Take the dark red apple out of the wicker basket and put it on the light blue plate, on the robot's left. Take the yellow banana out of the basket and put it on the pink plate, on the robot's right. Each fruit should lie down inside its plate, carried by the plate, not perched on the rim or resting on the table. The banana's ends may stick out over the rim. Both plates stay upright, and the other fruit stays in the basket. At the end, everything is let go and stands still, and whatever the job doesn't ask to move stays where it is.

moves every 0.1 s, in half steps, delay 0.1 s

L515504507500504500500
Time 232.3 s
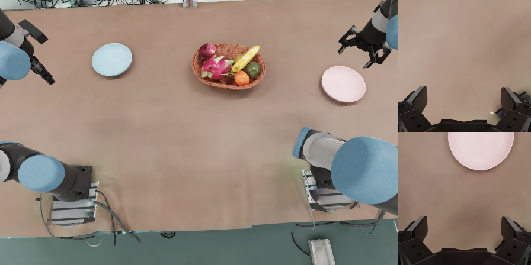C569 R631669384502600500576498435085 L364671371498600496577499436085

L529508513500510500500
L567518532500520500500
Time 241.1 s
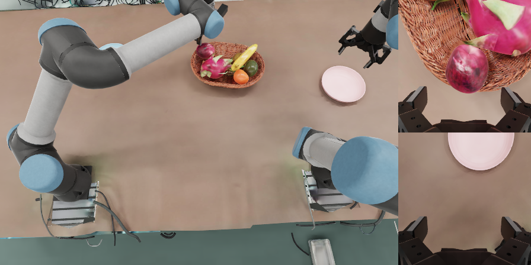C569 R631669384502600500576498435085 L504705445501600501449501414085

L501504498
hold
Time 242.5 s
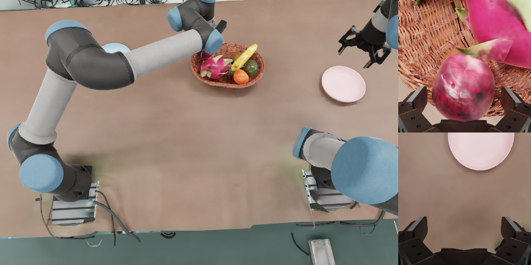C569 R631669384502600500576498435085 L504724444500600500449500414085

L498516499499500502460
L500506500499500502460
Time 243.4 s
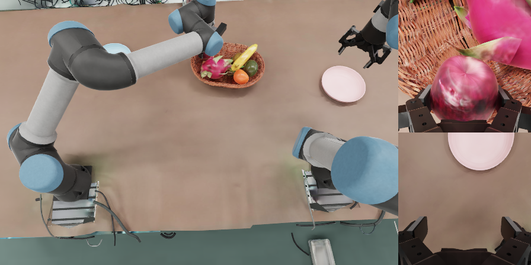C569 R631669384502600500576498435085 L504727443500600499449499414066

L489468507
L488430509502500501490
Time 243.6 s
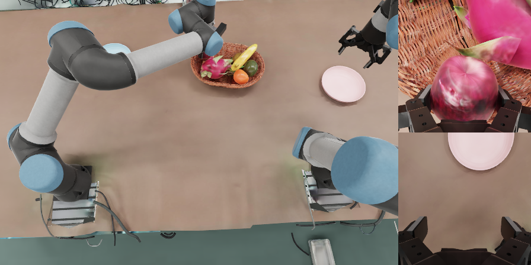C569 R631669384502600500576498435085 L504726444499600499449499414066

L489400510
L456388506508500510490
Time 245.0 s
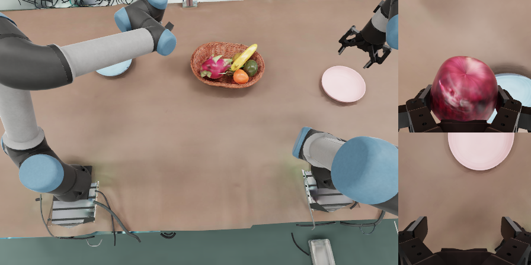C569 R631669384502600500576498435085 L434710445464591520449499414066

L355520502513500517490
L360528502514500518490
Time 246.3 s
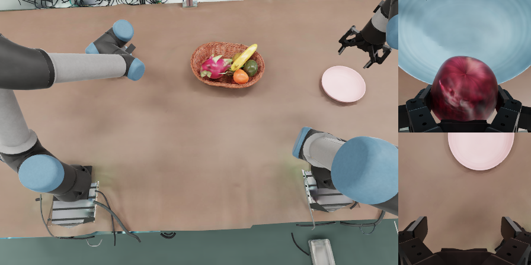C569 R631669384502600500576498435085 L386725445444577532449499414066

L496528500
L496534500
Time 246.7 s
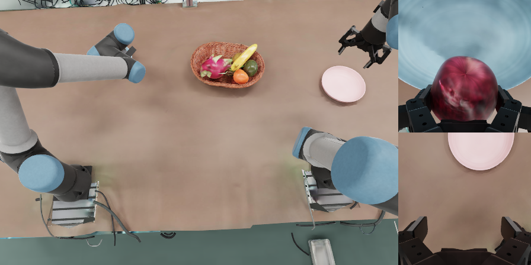C569 R631669384502600500576498435085 L386730445444577532449500414066

L498514499
L497506498
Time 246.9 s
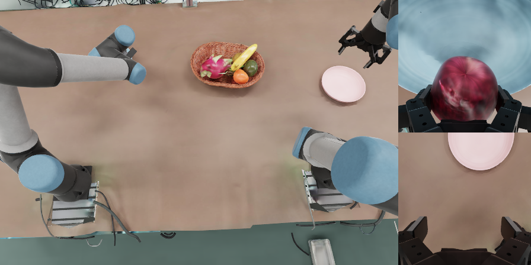C569 R631669384502600500576498435085 L386732445444577532449500414066

hold
hold
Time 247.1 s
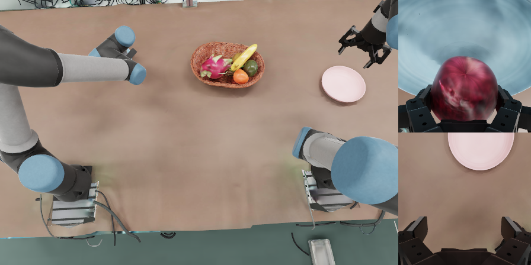C569 R631669384502600500576498435085 L386732445444577532449499414066

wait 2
L500498500500500500519
L500498500500500500519
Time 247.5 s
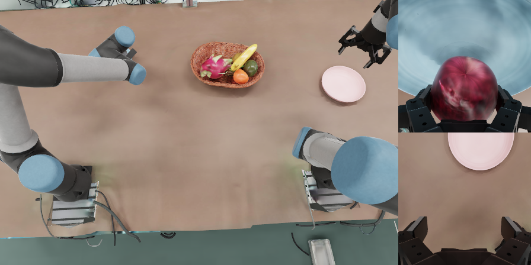C569 R631669384502600500576498435085 L386733445444577532449499414066

L508488495500500500519
L517476492500500500511
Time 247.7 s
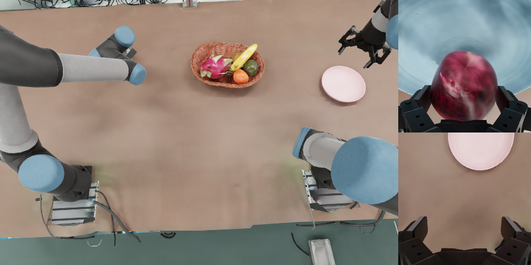C569 R631669384502600500576498435085 L386732444444577532449499414080

L530456486
L538444481
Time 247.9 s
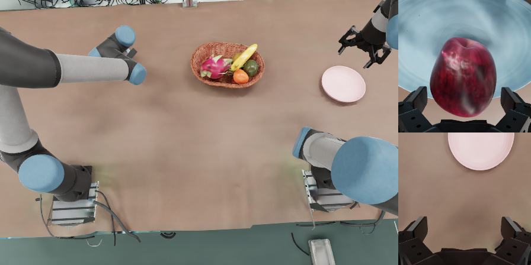C569 R631669384502600500576498435085 L387730443444577532450499414085

L545422476
L548408476
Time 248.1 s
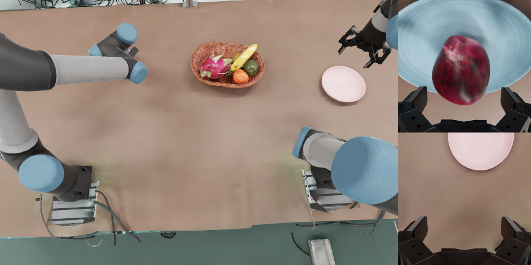C569 R631669384502600500576498435085 L390725441444576532450499414085

L550396477
L548394476
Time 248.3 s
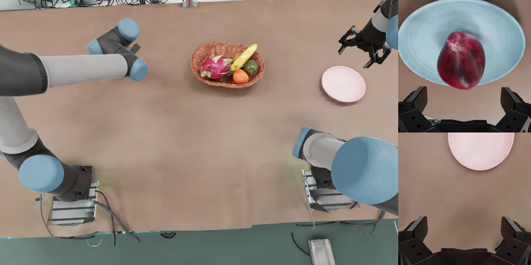C569 R631669384502600500576498435085 L394717439444576532450498414085

L538416481
L526440488
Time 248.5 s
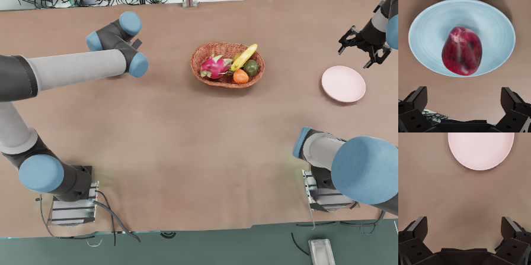C569 R631669384502600500576498435085 L398708437444576532450499414085

L514472497
L508486498
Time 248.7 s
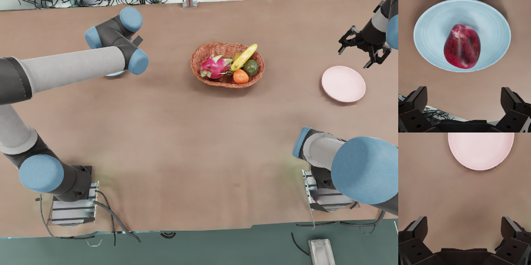C569 R631669384502600500576498435085 L400704436444576532450499414085

L504496500
L503496499
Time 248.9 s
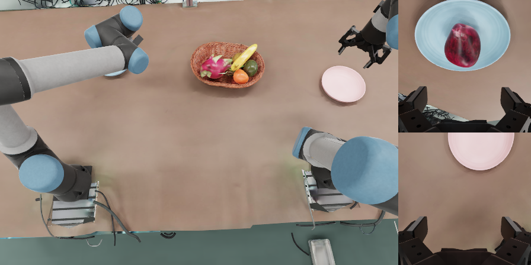C569 R631669384502600500576498435085 L400703436444577532450499414085

L503496499
L503496499
L502496501
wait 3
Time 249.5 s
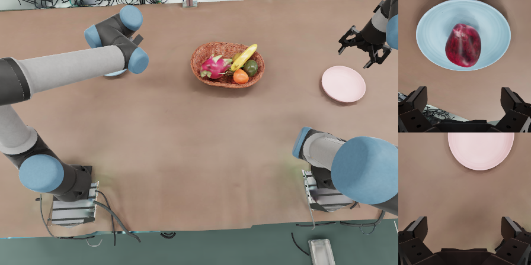C569 R631669384502600500576498435085 L401703436444577532449499414085

hold
R486506510
R472512518
R438528544500504500495
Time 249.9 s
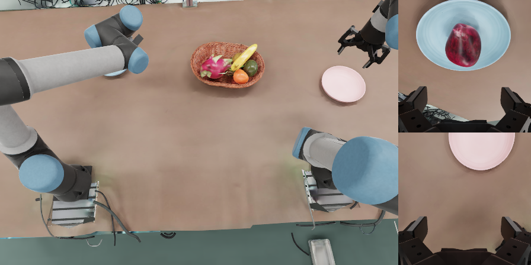C569 R630669385502600500576498435085 L401703436444577532449499414085

R415538560500506500495
R394548576500508500492
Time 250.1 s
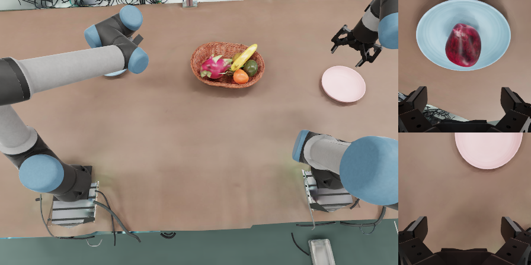C569 R624672388502600499575498434082 L401703436444577532449499414085

R390548578502506501500
R387548580502506501494
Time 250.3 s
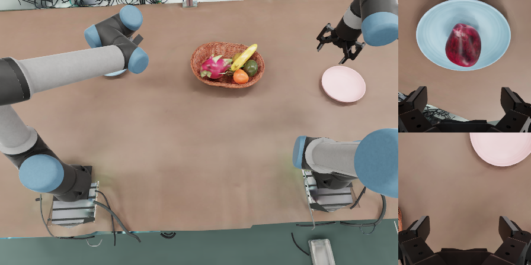C569 R614677395501600499574498432078 L401703436444577532449499414085

R386548582502506501500
R386548582500506500493
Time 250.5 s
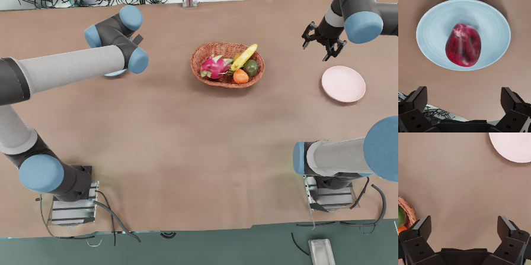C569 R604681402501600499572499431075 L401702436444577532449499414085

R386548582502506501500
R386548582502506501492
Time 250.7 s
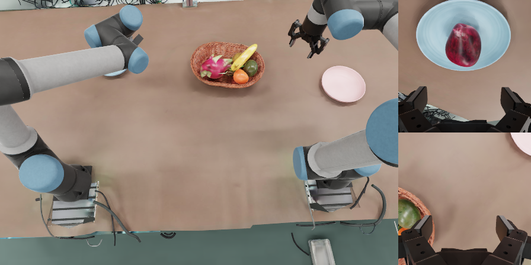C569 R594686410501600499571499430071 L401702436444577532449499414085

R386548582502508501500
R386548582500508500493
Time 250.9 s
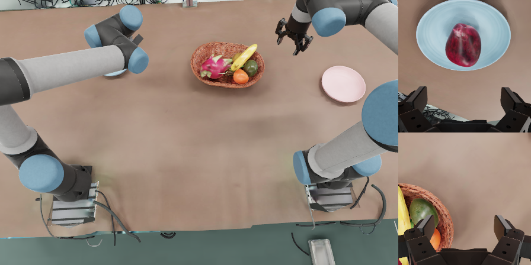C569 R583691417501600500570499428067 L401702436444577532449499414085

R386548582502506501500
R388548579502506501494
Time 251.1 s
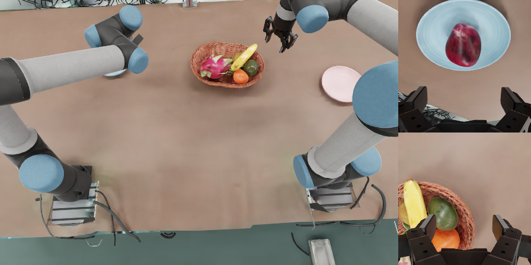C569 R573695424501600499568499426064 L401702436444577532449499414085

R391546576502506501500
R419534558
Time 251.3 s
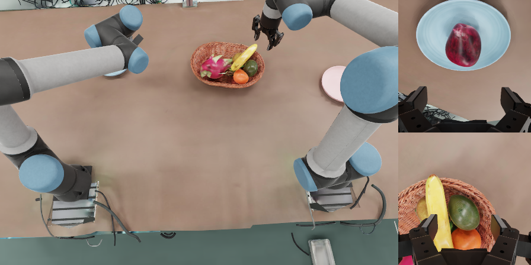C569 R563700431501600500566499425061 L401702436444577532449499414085

R444524541
R474510519
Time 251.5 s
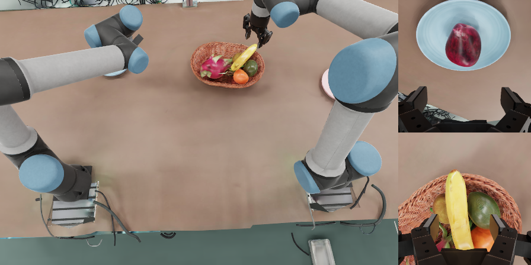C569 R556703436501600500565499424059 L401702436444577532449499414085

R486504510
R496498502
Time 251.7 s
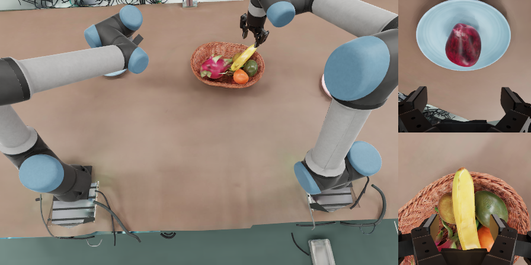C569 R554704438501600500565499424059 L401702436444577532449499414085

R496498502
R496498502
hold
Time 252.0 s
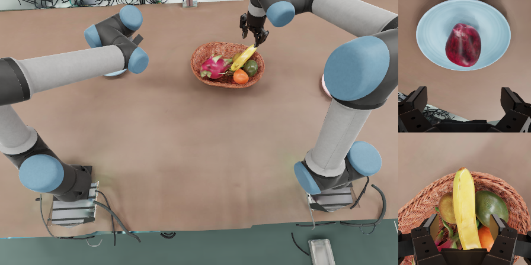C569 R554704438501600500565500424059 L401702436444577532449499414085

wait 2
R502508504
R507516507
R518538513
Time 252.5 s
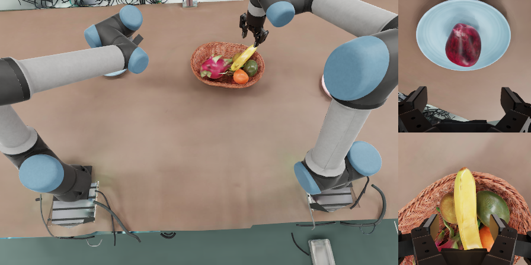C569 R554704438500600500565500424059 L401702436444577532449499414085

R524556518
R522570514
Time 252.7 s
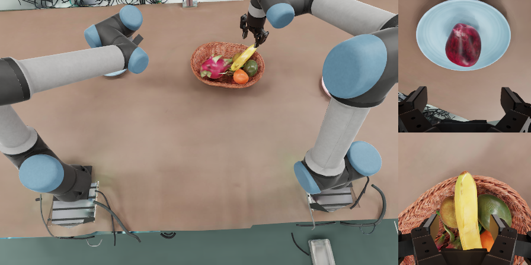C569 R555707440500600501565500424059 L401702436444577532449499414085

R515570507
R507560500
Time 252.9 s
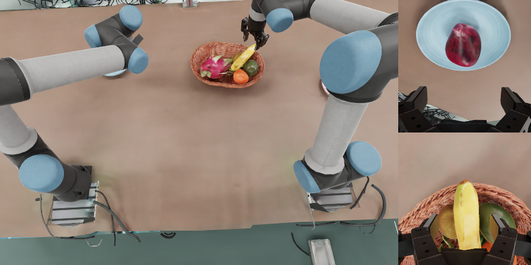C569 R557713441500600501565500424059 L401702436444577532449499414085

R506550499
R504536498
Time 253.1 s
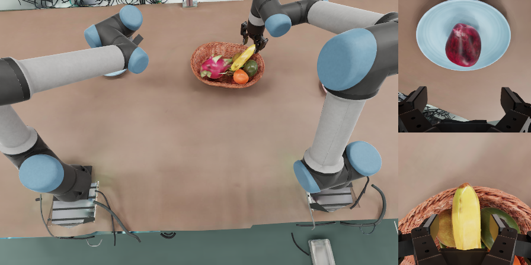C569 R557719441500600501565500424059 L401702436444577532449499414085

R504532498
R504518498497498501460
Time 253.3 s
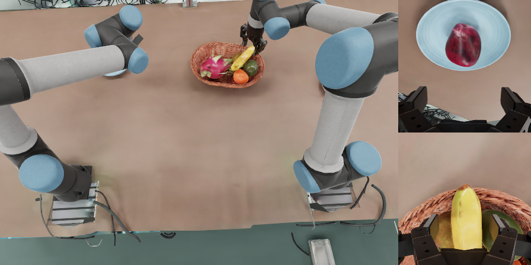C569 R557721441500600501565500424059 L401702436444577532449499414085

R504508498497498501460
R504500498500498500460
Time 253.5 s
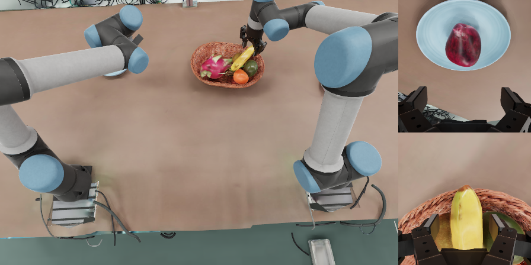C569 R557723441500600500566500425051 L401702436444577532449499414085

R504500498500500500467
R504500498500500500477
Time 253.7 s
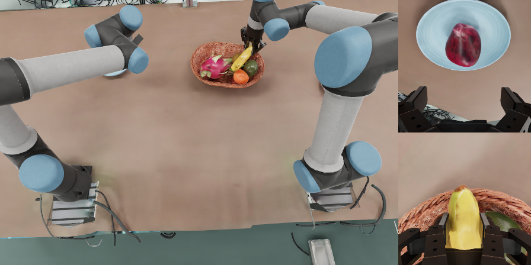C569 R557723441500600500566500425033 L401702436444577532449499414085

R504500498498500499477
R503500499500500500477
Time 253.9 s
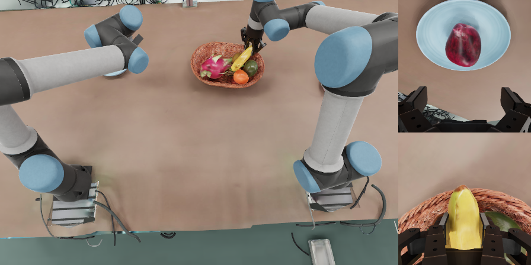C569 R557723441500600500566500425032 L401702436444577532449499414085

hold
hold
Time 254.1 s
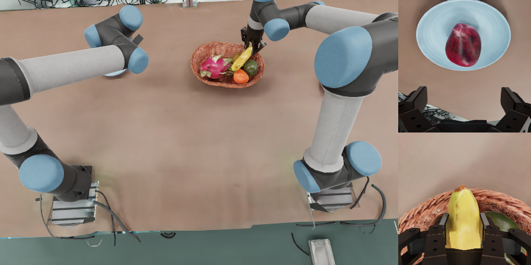C569 R557723441500600500566500425032 L401702436444577532449499414085

hold
hold
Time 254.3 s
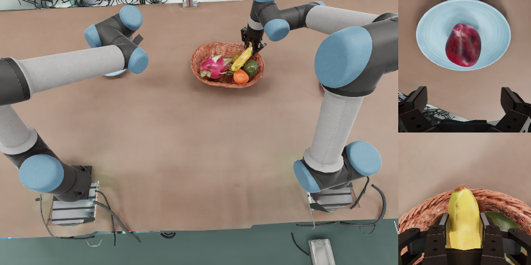C569 R557723441500600500566500425032 L401702436444577532449499414085

R503482499
R503466499
R502426501
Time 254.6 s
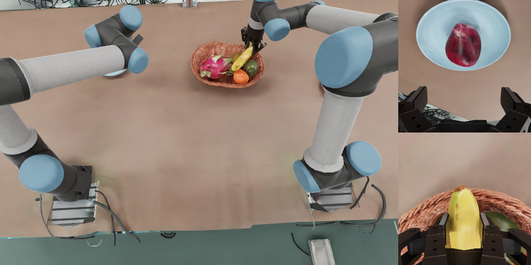C569 R557722441500600500566500425032 L401702436444577532449499414085

R503398502501498503490
R544394494505492510490
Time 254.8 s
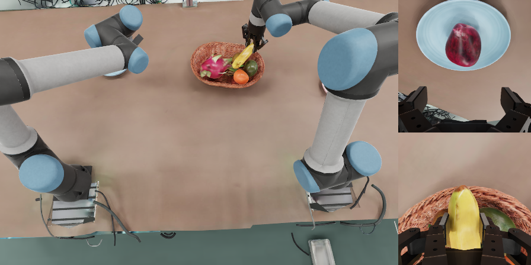C569 R558715441500600499566500425032 L401702436444577532449499414085

R583414483507488516490
R622456474507488519490
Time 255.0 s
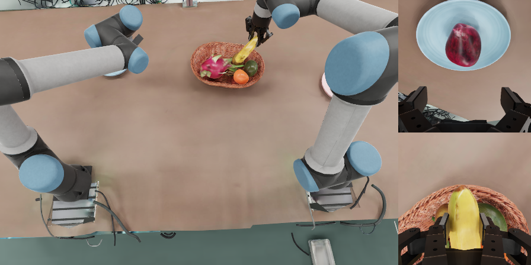C569 R562706440496600501568503427032 L401702436444577532449499414085

R632486474506488518490
R640508472507490516490
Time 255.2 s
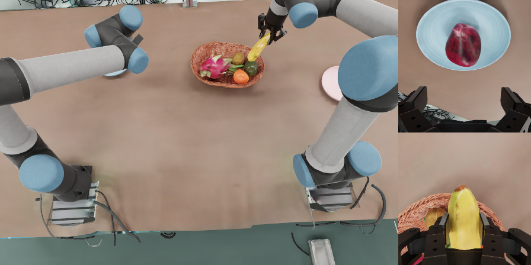C569 R573702437491600502571508430032 L401702436444577532449499414085

R640506472507488516490
R639506469507490516490
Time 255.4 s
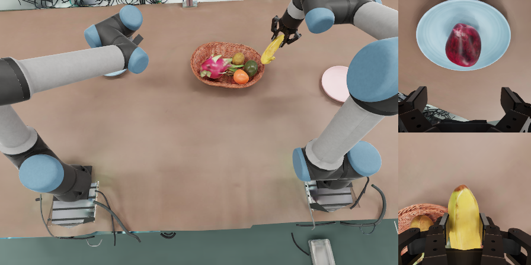C569 R586703435485599504572513432032 L401702436444577532449499414085

R639508469507488516490
R639508469505490515490
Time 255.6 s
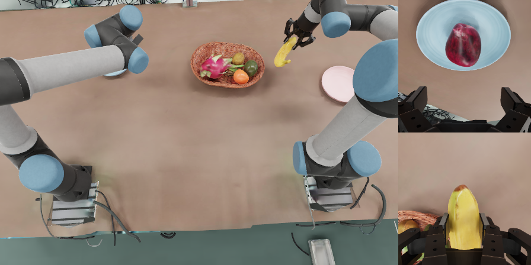C569 R599704432480598505574518435032 L401702436444577532449499414085

R639508469505488515490
R639514469505490515490
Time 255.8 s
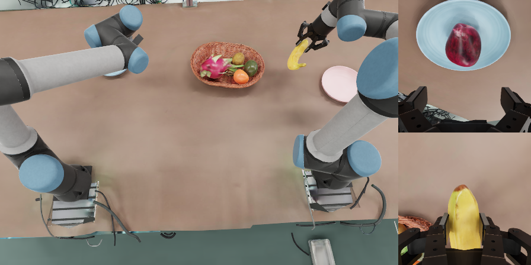C569 R612705429476597506575523438032 L401702436444577532449499414085

R638520468507490516490
R637530470505490515490
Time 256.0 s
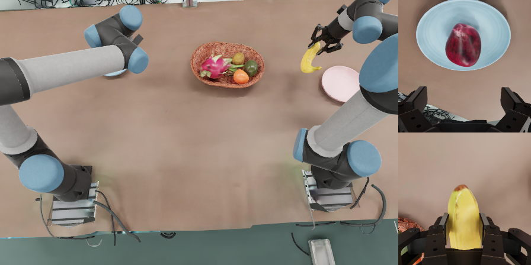C569 R625706426471595506576527441032 L401702436444577532449499414085

R635536468505488515490
R632550469505488515490
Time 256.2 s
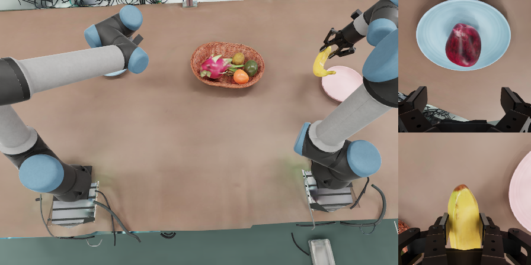C569 R638708423466594507577532444032 L401702436444577532449499414085

R628558469506488518490
R617568471506490518490
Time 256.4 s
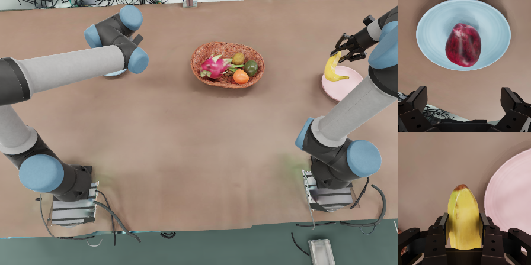C569 R650713420462592507577536448032 L401702436444577532449499414085

R610572474504490517490
R579560483504492512490
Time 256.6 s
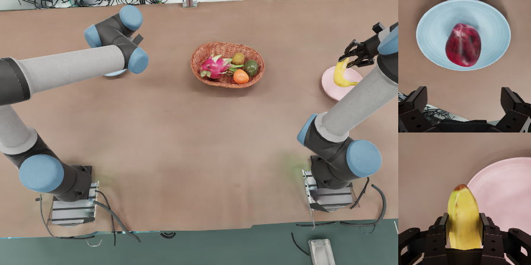C569 R661719418456590507577541451032 L401702436444577532449499414085

R554542489502494508490
R521520497
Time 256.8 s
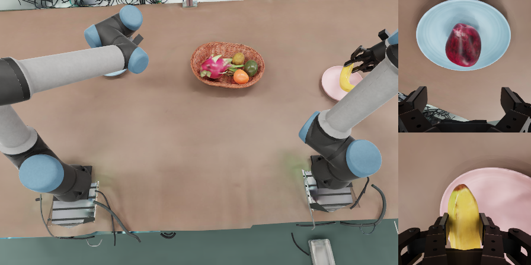C569 R668724416453588507577545454032 L401702436444577532449499414085

R512508500
hold
